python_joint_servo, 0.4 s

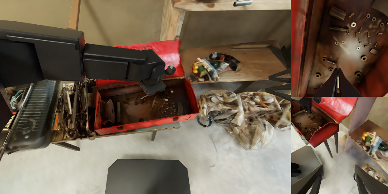R joints 6 61 -11 -94 -69 57 50, 459 -369 1041, 44 63 -64, 83 -56 0, 56. L joints 68 -16 -101 93 74 23 -75, 500 8 910, 0 1 -100, -85 -53 0, 3. Torso joints 20. Base. Camera 217 24 1367, 50 0 -87, 1 -100 0
right.servo_j([0.100, 1.059, -0.185, -1.640, -1.205, 0.994, 0.865])
right.gripper.move(0.056)
left.servo_j([1.189, -0.284, -1.758, 1.621, 1.285, 0.395, -1.301])
left.gripper.move(0.003)
torso.move(0.020)
base.move(0.000, 0.000, 0.000)

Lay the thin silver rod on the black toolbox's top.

left.servo_j([1.236, -0.446, -1.761, 1.811, 1.311, 0.514, -1.314])
left.gripper.move(0.000)
